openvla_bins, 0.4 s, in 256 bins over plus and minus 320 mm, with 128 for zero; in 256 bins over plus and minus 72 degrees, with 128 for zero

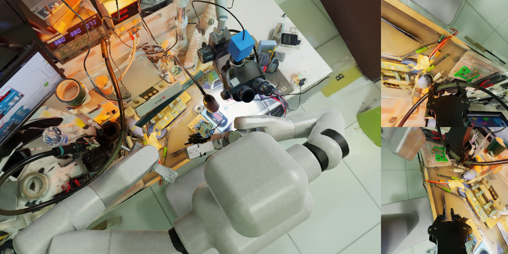R -5 75 1089, -69 17 70, -28 -96 -4, 17. L -216 105 1046, -31 8 95, -47 86 -22, 60. Camera 1131, 0 -25 -97

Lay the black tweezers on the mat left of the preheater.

done
